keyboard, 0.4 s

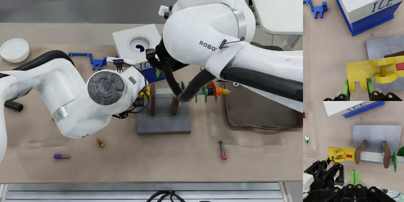R 34 599 448, -27 96 -1, 96 27 5, 0. L -80 728 413, 0 91 40, 100 0 0, 33. Camera 858, 1 86 51, 100 -2 0

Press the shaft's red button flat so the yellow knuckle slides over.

L> x28
